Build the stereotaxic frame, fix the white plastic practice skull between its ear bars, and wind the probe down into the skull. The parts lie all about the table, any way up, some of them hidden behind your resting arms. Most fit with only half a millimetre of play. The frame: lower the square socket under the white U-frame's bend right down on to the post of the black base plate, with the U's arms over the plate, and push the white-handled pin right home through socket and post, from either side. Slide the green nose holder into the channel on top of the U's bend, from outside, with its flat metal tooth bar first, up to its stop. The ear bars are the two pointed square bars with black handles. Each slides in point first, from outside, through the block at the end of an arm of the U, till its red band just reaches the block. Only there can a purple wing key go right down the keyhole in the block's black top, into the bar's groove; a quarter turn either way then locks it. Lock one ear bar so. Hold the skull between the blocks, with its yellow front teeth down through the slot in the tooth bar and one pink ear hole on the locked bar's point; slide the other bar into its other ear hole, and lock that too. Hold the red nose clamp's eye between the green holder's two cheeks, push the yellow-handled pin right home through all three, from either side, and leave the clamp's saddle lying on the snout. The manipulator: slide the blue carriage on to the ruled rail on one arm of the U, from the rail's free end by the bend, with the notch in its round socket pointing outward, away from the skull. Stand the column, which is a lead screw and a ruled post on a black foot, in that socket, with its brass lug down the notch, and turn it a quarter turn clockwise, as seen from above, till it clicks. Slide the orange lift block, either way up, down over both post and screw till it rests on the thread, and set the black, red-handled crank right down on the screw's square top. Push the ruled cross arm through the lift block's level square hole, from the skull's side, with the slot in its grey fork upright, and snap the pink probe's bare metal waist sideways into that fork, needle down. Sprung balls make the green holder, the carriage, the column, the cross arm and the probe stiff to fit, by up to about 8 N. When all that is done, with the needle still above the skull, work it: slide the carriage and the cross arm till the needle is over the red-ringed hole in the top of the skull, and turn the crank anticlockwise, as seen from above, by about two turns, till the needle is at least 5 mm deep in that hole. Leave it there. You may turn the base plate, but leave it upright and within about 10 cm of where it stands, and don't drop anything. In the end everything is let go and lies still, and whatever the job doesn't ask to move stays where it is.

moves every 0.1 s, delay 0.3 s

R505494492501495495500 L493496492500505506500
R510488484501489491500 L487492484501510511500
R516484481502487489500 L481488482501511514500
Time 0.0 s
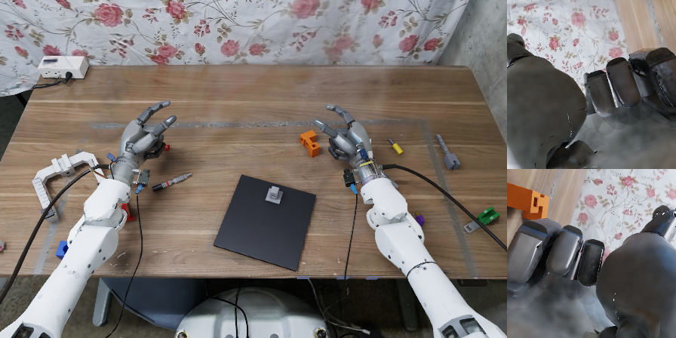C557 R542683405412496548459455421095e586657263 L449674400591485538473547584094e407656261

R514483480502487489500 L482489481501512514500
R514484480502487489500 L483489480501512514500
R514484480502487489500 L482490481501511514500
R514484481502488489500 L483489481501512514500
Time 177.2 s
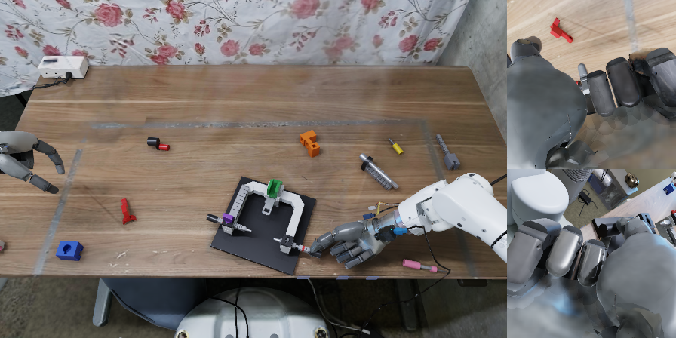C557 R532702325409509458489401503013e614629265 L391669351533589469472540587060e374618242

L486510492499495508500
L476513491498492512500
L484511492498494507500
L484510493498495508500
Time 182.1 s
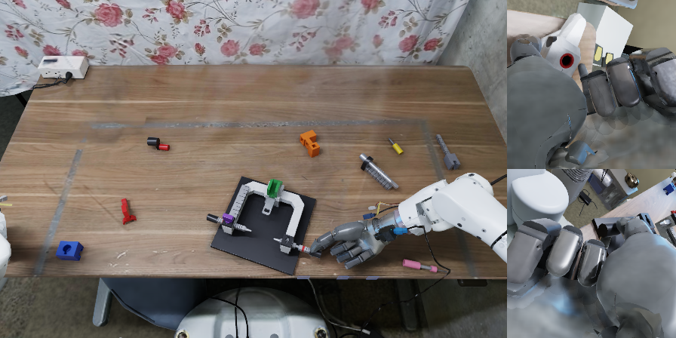C557 R532702325409509458489401503013e614629265 L336710327474586455411497546060e379631240

L501501499500500500461
L501501500500500500461
L500501500
hold
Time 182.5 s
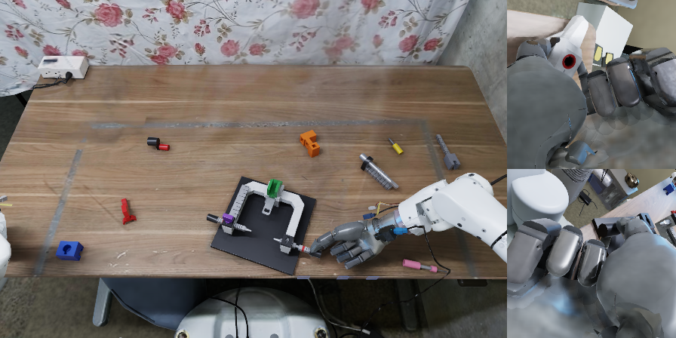C557 R532702325409509458489401503013e614629265 L336710327474586455411497546042e379631240

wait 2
L500498499
L500494499
L500484500
L499475502
L498463504
L498457503
L498470504
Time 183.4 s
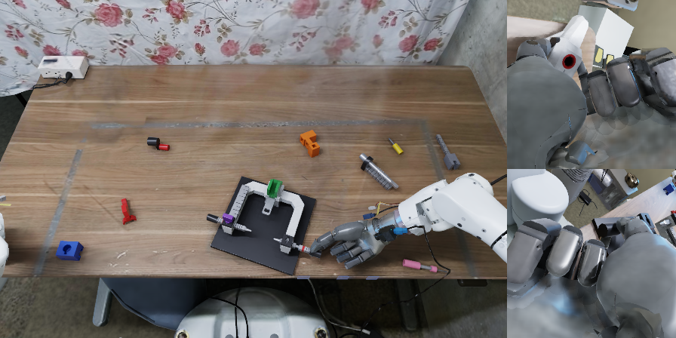C557 R532702325409509458489401503013e614629265 L337706327475585454411498546042e378628239

L498486505
L499497501
L499497501
L499497501
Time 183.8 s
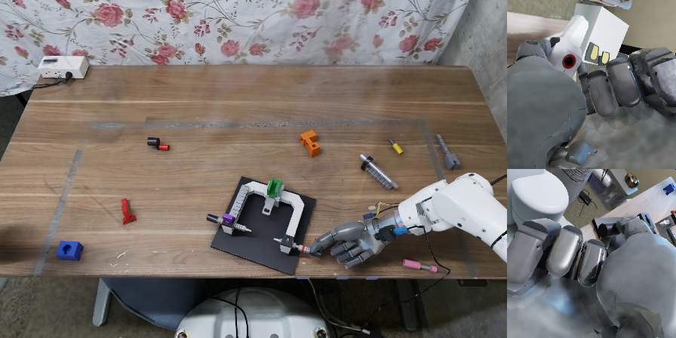C557 R532702325409509458489401503013e614629265 L337696327475586455411498546042e376623238

L499496502
L499497502
L499498501
hold
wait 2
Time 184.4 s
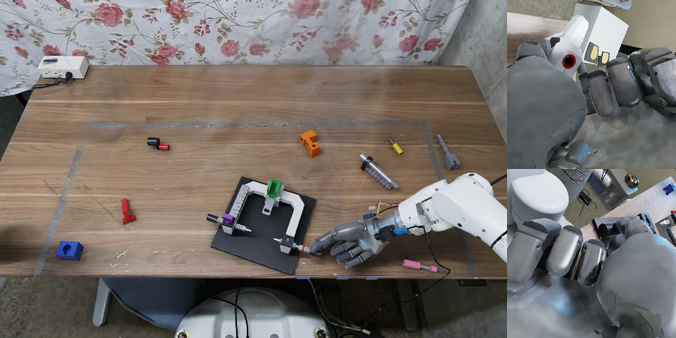C557 R532702325409509458489401503013e614629265 L337696327474586455411497546042e375623238

hold
L515488501500507501490
L531476502500515501490
L537474504501518501490
L534477503502517501490
L523486501501512501490
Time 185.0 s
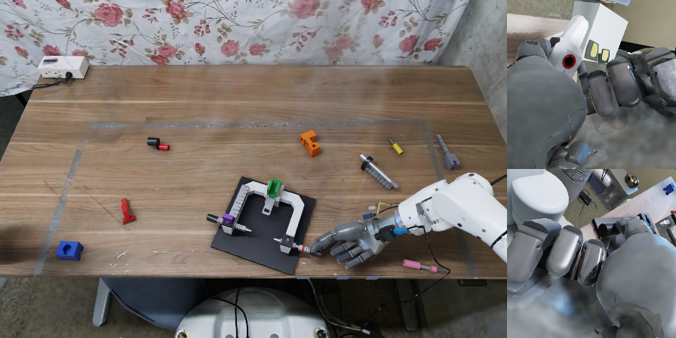C557 R532702325409509458489401503013e614629265 L342691327469585458416497555042e375621235

L524489501501512501490
L529487502501515501490
L524490501500511500490
L523489501501511500490
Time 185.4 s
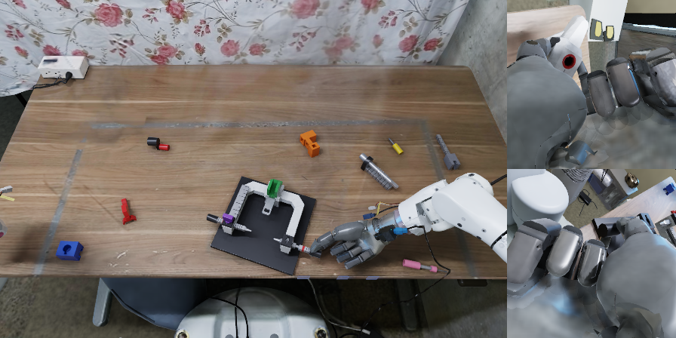C557 R532702325409509458489401503013e614629265 L353684329459585466429494570042e375617227

L529488502501515501490
L523492500501511501490
L522491501501511501490
L529490501501515501490
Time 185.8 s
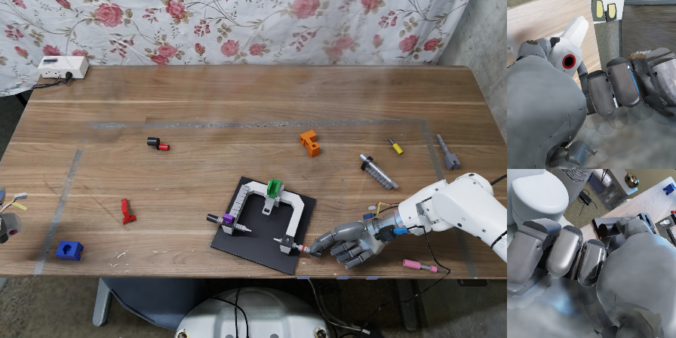C557 R532702325409509458489401503013e614629265 L365680330453585475445493583042e375616222

L523492501501511500490
L522492501500511500490
L528491501500515501490
L522493501501511501490
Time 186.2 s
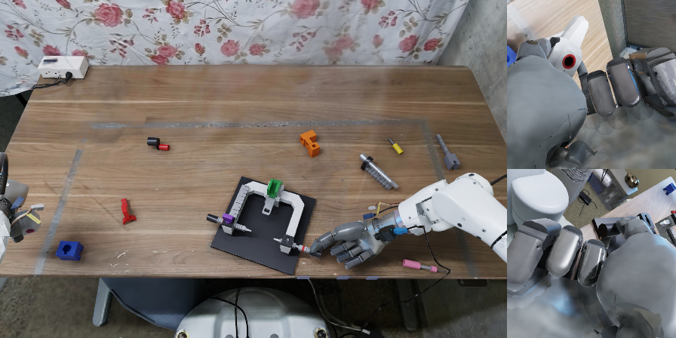C557 R532702325409509458489401503013e614629265 L375677331448584485460491591042e376615217

L522494501501511501490
L529493501501515501490
L522494500500511500490
L521494501500510500490
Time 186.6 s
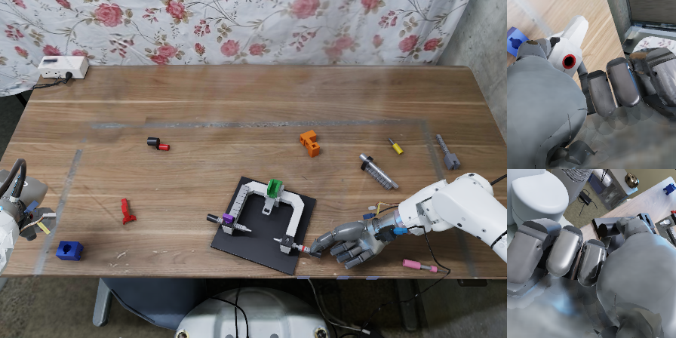C557 R532702325409509458489401503013e614629265 L384674332445583495476490597042e376614214

L528493502501514501490
L522496501501511501490e502501496
L522496501501511501490
L529495502501515501490
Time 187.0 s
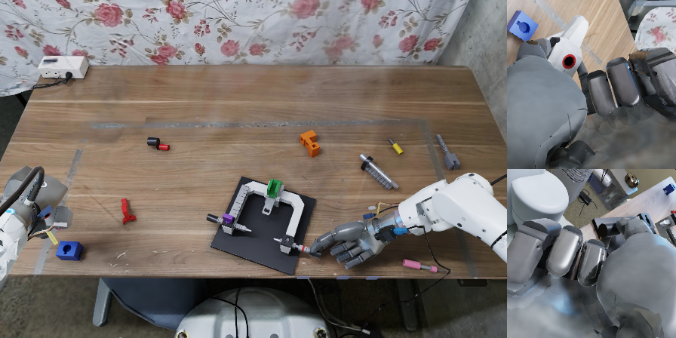C557 R532702325409509458489401503013e614629265 L396671332444583506496490599042e376612212

L522496501500511500490
L522497501500511500490
L529496502501515501490
L521498501501511501490
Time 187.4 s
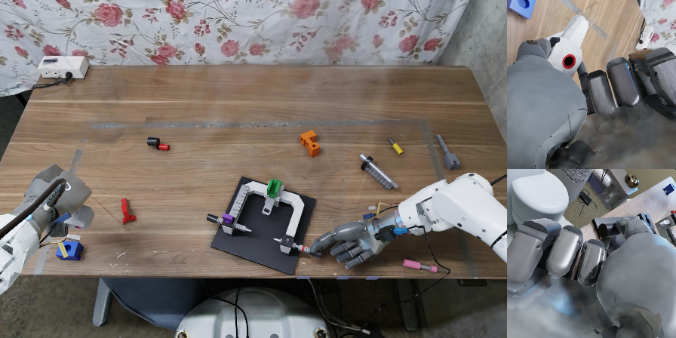C557 R532702325409509458489401503013e614629265 L405670333445582516513489599042e376612212

L521498501501511501490
L529498502500515501490
L521498502500511501490
L520498503501511501490
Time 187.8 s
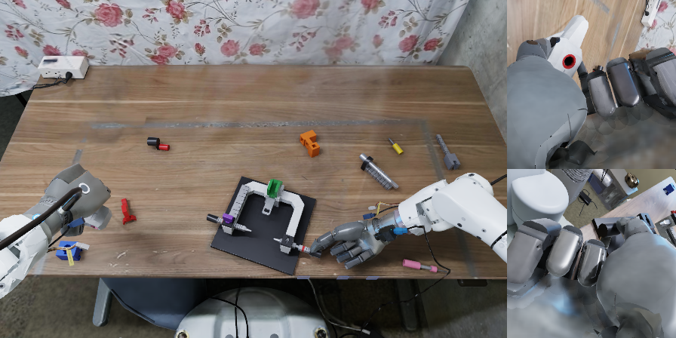C557 R532702325409509458489401503013e614629265 L415669334448581527530488595042e375610214

L528499503501515501490
L521499502500510501490
L520499503500510501490e498503512
L529500503501515501490e498502517
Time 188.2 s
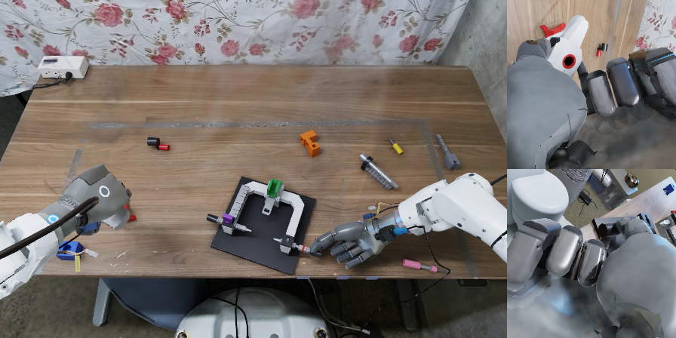C557 R532702325409509458489401503013e614629265 L427668334454580538549488586042e374608218

L522501502501511500490
L520502502500511501490
L528502503500515501490
L521501502500510501490
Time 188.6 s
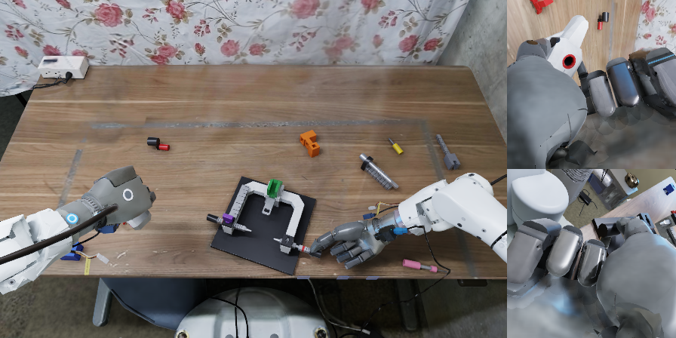C557 R532702325409509458489401503013e614629265 L436668335459579545562488577042e373607225

L519503503501510501490e499501517
L528504503501515501490e499498526
L522503501500511500490
L521504502500510501490
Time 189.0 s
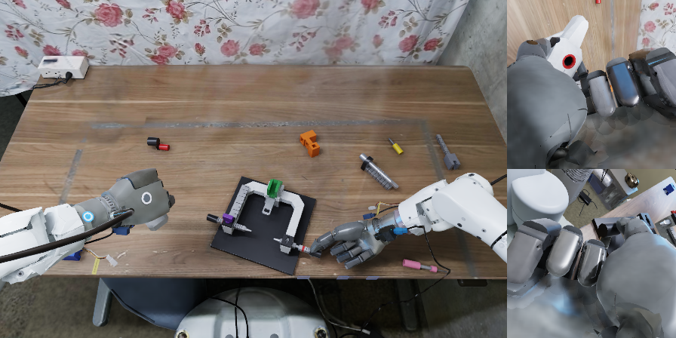C557 R532702325409509458489401503013e614629265 L445668336466578553575488565042e372605232

L528505504500515501490
L520504502500511501490
L518506503500510502490
L528507503501514501490
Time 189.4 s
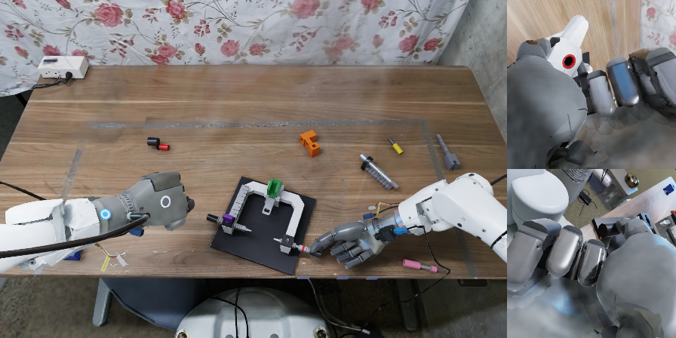C557 R532702325409509458489401503013e614629265 L458670337478578559587488548042e371602241

L527506501500513501490e503533525
L535509500499517500490e510554530
L545510500499521500490e518564538
L536507499499515500490e517546529
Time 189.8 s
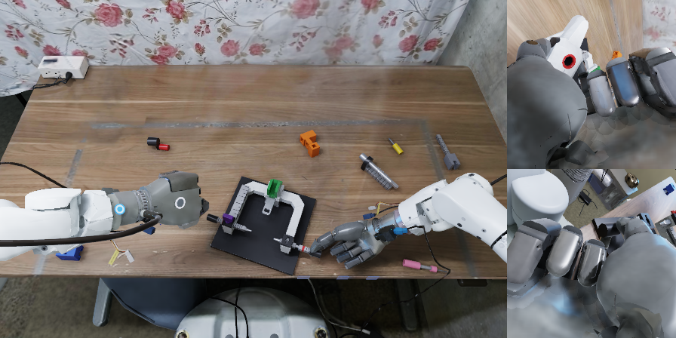C557 R532702325409509458489401503013e614629265 L462671339482576562592490539042e373606251

L531506500500513500490
L531508503501515501490
L525505501499511499490
L525507500499511500490
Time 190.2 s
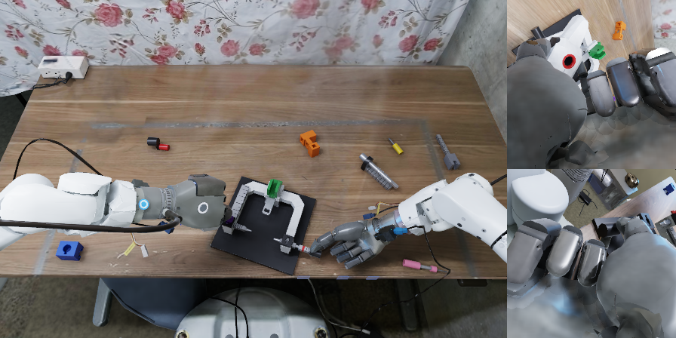C557 R532702325409509458489401503013e614629265 L475674339495575565598492517042e378622262

L530510503500515501490
L526507500499511500490
L525508500499511500490
L530512501500515501490
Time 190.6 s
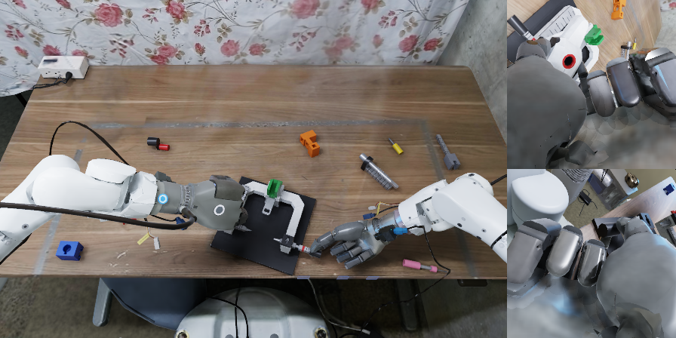C557 R532702325409509458489401503013e614629265 L486677340507575566600493497042e385629272

L526509499500512500490
L522511498499509500490e511496519
L520513500500509500490e511495519
L520513500500509501490
